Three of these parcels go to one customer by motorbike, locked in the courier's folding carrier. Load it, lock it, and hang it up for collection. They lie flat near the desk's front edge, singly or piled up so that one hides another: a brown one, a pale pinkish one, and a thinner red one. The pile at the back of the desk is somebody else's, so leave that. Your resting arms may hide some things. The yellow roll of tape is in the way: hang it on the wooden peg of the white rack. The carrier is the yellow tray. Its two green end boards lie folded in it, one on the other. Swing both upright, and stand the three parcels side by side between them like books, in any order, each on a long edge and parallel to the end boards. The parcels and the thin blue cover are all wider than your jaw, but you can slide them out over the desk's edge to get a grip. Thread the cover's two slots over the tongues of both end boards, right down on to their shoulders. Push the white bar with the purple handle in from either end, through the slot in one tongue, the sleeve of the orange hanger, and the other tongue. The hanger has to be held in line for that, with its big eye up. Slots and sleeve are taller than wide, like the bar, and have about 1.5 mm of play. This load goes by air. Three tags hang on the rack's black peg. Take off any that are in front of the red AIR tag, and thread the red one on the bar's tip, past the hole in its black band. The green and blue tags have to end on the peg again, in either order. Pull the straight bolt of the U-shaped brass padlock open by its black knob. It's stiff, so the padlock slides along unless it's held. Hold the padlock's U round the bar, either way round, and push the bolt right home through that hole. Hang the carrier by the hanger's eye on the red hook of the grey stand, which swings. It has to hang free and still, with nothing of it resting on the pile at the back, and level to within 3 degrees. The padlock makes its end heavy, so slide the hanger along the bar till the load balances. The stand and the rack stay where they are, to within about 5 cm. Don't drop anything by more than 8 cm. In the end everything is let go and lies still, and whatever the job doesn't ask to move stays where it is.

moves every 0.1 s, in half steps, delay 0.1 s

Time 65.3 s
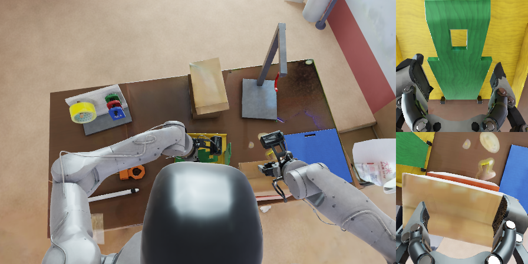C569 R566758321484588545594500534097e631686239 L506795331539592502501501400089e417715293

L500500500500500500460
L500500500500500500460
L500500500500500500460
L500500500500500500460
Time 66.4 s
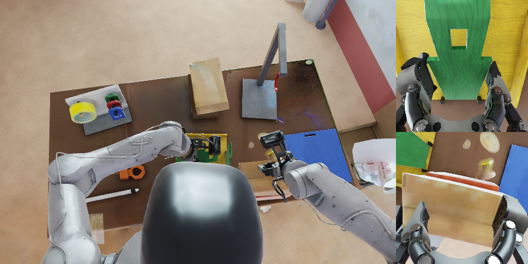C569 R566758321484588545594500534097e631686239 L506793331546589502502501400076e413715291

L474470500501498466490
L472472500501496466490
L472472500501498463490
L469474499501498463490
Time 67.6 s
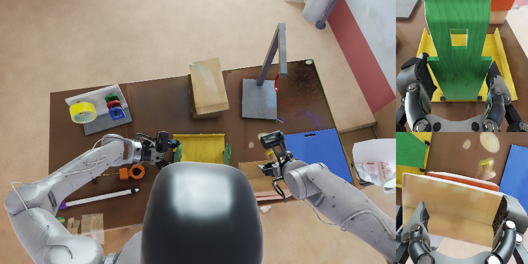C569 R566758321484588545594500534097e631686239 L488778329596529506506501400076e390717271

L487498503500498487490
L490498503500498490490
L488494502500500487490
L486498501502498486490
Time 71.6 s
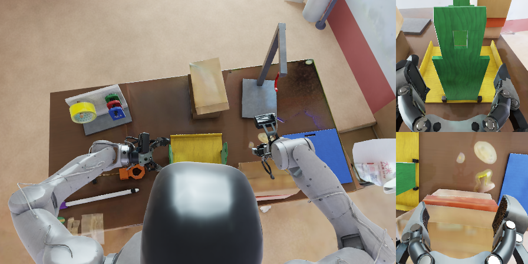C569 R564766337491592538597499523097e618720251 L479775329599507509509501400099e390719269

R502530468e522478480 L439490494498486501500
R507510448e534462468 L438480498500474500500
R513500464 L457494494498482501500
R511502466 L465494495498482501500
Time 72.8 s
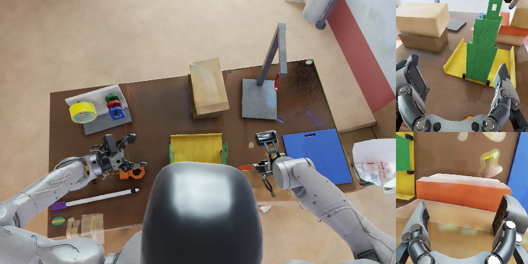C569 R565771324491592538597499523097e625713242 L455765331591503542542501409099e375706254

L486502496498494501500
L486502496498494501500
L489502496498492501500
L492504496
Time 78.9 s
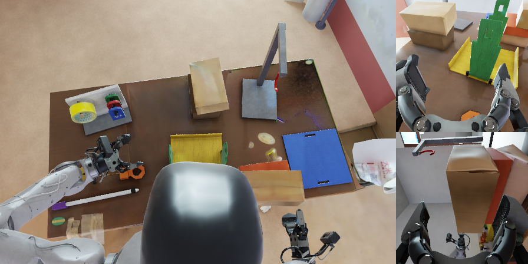C569 R588772283493502600498600498097e557726167 L451764331588503548548501412099e374703252

R500508533
R499500531
R499500524
R499500518
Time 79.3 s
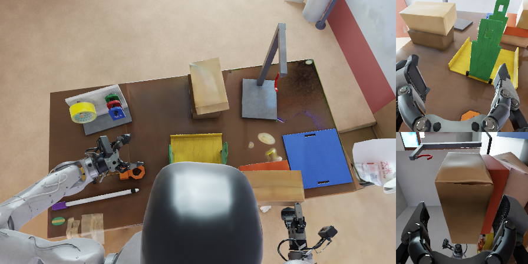C569 R588774288496501600498600498097e556730170 L451764331588503548548501412099e374703252

R500500516
R500500516
R500500516
R498500514
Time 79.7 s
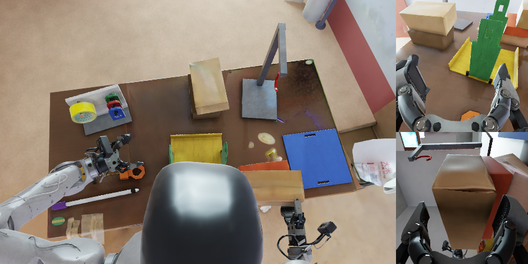C569 R588774292496501600498600498097e556732172 L451764331588503548548501412099e374703252

R500500510
R501500504
hold
hold
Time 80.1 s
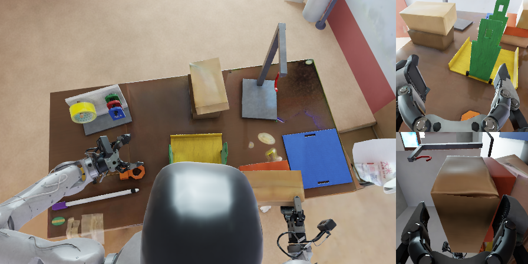C569 R588774293496501600498600499097e556733173 L451764331588503548548501412099e374703252

hold
R500502500500502500460
R500502500500502500460
R500500500500500500460
R500498500502500499460
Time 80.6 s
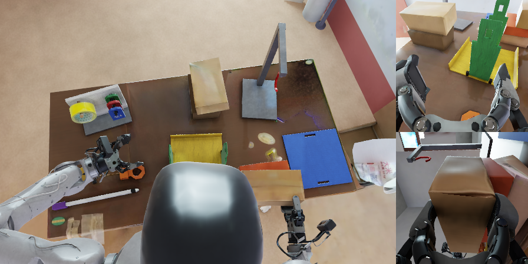C569 R588774293496502600498600498076e556733173 L451764331588503548548501412099e374703252

R498498501502500499460
R498498501500500500460
hold
hold
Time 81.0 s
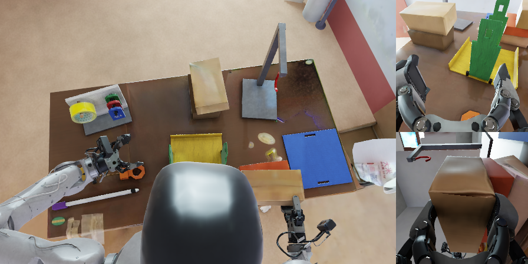C569 R588774293496502600498600498075e556733172 L451764331588503548548501412099e374703252

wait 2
R494462505500498500490
R490424510500494500490
R470410536500480497490
R450424560499468496490
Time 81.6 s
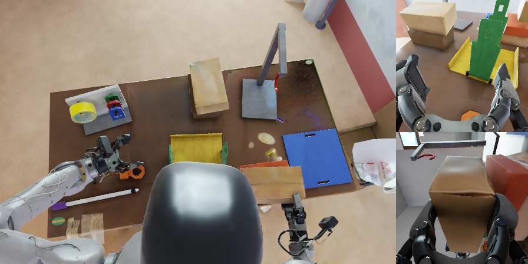C569 R586766295492503600498600497075e557732171 L451764331588503548548501412099e374703252

R437426572501464494490
R436426577502462496490
R434424575502460496490
R436426577501462494490
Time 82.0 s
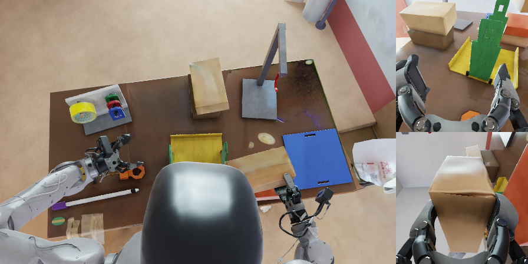C569 R573752311465507593501600493075e572737178 L451764331588503548548501412099e374703252

R443438566501466492490
R449448555501470492490
R458458546499476493490
R456462545498474491490
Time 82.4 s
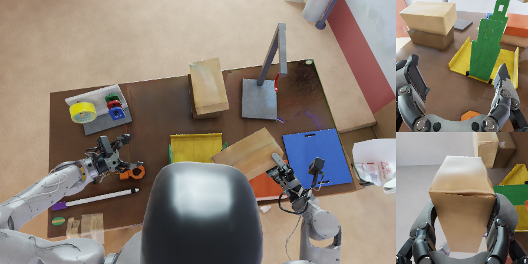C569 R563743322448511585506599492075e585743191 L451764331588503548548501412099e374703252

R450466547494472489490
R463472540497478490490
R461476538494478487490
R452482543489474483490
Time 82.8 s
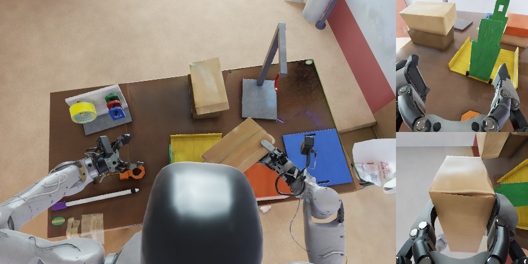C569 R554739330435519574515598488075e596744207 L451764331588503548548501412099e374703252

R467478529497482487490
R470484529496482485490
R456496532489476480490
R453492537489474476490
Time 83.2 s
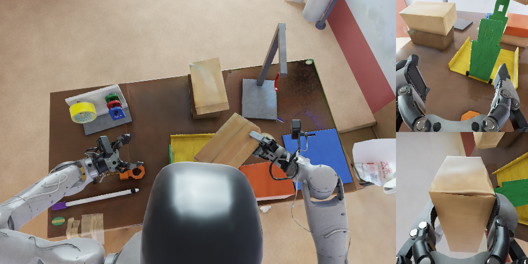C569 R544738337427533559530594483075e604741226 L451764331588503548548501412099e374703252

R455494536490476475490
R458498534489476473490
R458502531489478473490
R458504531489480473490
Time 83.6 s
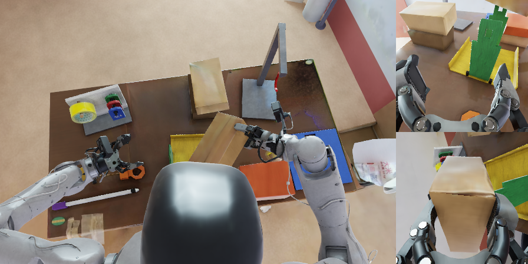C569 R536739342426551544547586481075e608735245 L451764331588503548548501412099e374703252

R456506528487478474490
R451508526489478473490
R453510527489478473490
R449512523489478473490
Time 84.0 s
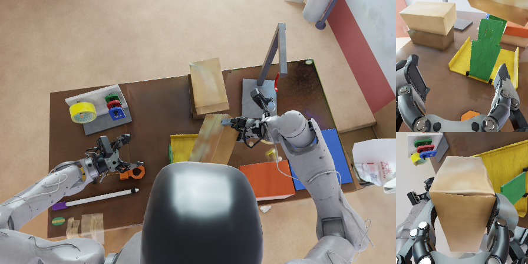C569 R527743347432569527566573482075e604726264 L451764331588503548548501412099e374703252

R449514523489480470490
R442516518489480470490
R440520514490480472490e441428577
R438526508490480472490e437430568
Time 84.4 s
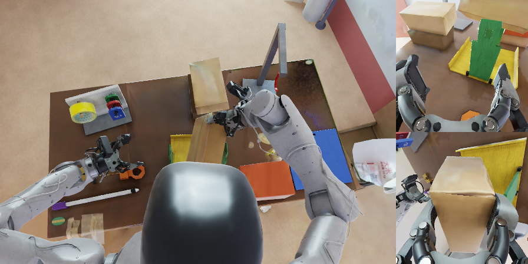C569 R516748350446583511582555487075e595716280 L451764331588503548548501412099e374703252

R442532508494482469490
R458518505497488480490
R456522499499490483490
R456530499499490480490e441462529
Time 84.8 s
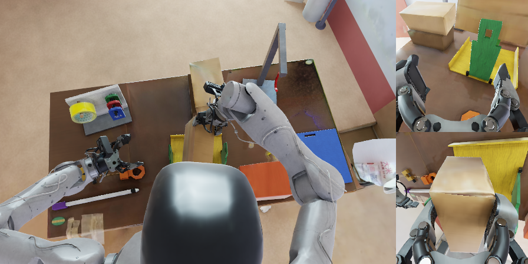C569 R506754351461592502592539494075e582706291 L451764331588503548548501412099e374703252

R450532491497488480490e434458527
R474514500499492486490
R477510500500496490490
R476514499500496490490
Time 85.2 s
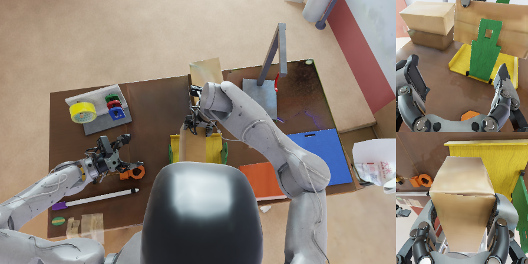C569 R499760350472596499596528499075e572701295 L451764331588503548548501412099e374703252

R473516495498494491490
R479512496499494493490e466474509
R483508498499496493490e472472507
R492504503501498492490
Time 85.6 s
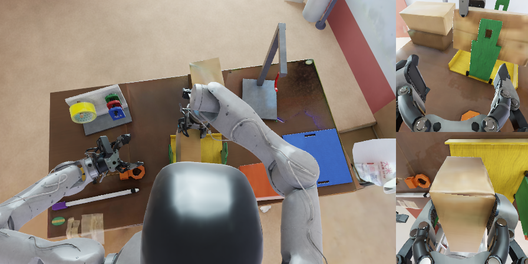C569 R494763349477597497597523503075e565699296 L451764331588503548548501412099e374703252

R490504503501498494490
R487506500
R486506498499498496490
R490504497e478482502
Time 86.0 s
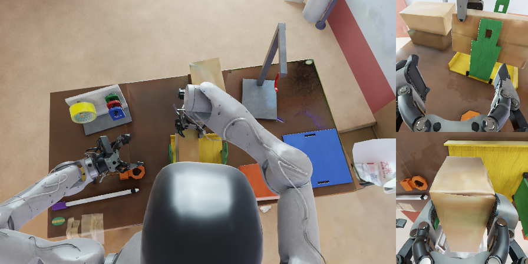C569 R492765350481598497598519504075e561697297 L451764331588503548548501412099e374703252

R494500499e488482502
R505496506
R501498504
hold
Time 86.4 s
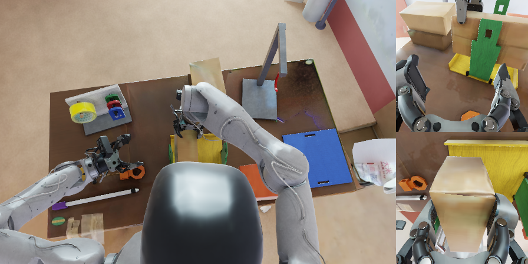C569 R491766349483598496598518505075e558695297 L451764331588503548548501412099e374703252

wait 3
R493524498503500490490
R486544496506500485490
R481550489505498483490
R488530492501498492490
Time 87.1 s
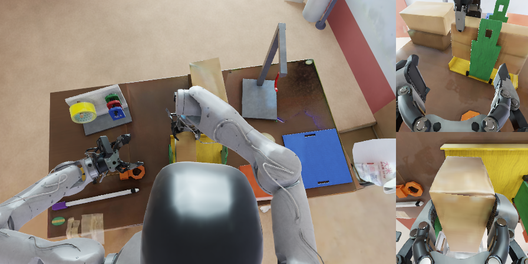C569 R490771349489599499599511505075e554696296 L451764331588503548548501412099e374703252

R492524496502500493490
R496526498504500492490
R492526493502500493490
R493522495502500493490
